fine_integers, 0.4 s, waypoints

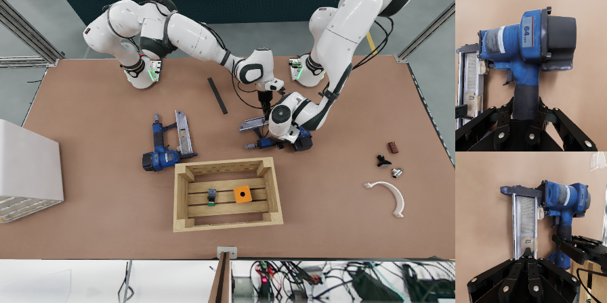R 300 235 43, 47 19 -86, 85 17 50, 1. L 434 285 22, -10 21 -97, 97 23 -5, 55. Camera 824 27 937, -34 -2 -94, 0 100 -2
30047,23549,4270,17427,21916,6627,80,43429,28488,2221,-18279,-22858,-1441,5491

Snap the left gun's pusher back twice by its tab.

30360,22853,2884,17651,21727,6638,38,43139,28658,2199,-18241,-22856,-1463,1429
